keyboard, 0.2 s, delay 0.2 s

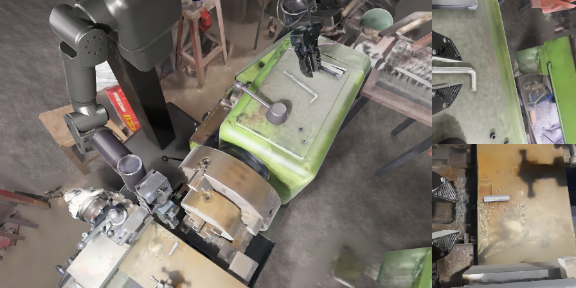R -175 1013 166, 7 97 -23, -81 19 56, 39. L 345 733 642, 39 82 -43, -74 0 -67, 31. Camera 833, 0 90 44, 100 0 0

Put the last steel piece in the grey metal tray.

R> d1 f10 s19 i1 q1 j3
